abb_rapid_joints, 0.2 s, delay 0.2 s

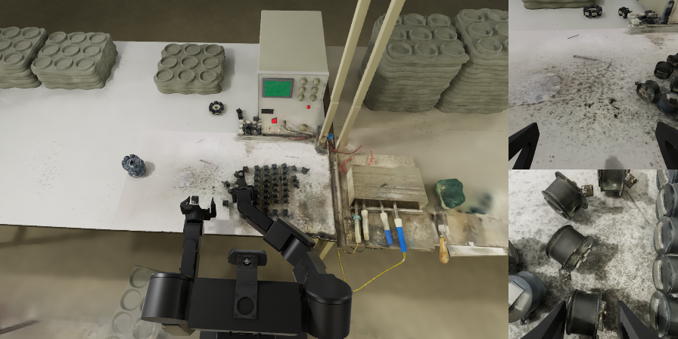R joints -38 -5 58 -64 -28 -45 57, 531 55 19, 56 7 -83, 14 -99 1, 41. L joints -3 -6 2 105 4 0 -31, 453 233 93, 95 1 -32, 0 -100 -2, 99. Camera -95 -35 1268, 51 3 -86, 3 -100 -1
T_ROB_R: MoveAbsJ [-38.1,-5.0,58.1,-64.2,-28.3,-44.7,56.6], vmax, fine, tool0;
T_ROB_R: g_MoveTo 41.3;
T_ROB_L: MoveAbsJ [-3.1,-5.6,1.7,105.3,4.5,0.3,-31.4], vmax, fine, tool0;
T_ROB_L: g_MoveTo 98.9;

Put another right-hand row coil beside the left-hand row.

T_ROB_R: MoveAbsJ [-40.1,-3.2,58.7,-70.1,-26.6,-46.5,62.6], vmax, fine, tool0;
T_ROB_R: g_MoveTo 42.7;
